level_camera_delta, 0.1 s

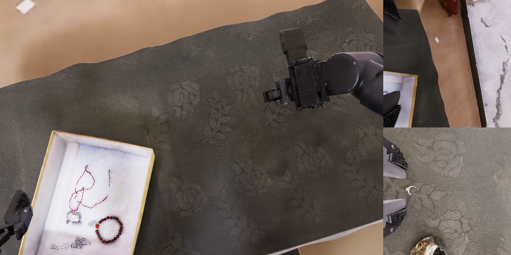R 229 1115 383, -5 97 24, 98 0 20, 34. L -368 868 116, -2 58 81, 100 4 0, 82. Camera 1165, 0 97 26, 100 0 0

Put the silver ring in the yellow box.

R501523506500500499502
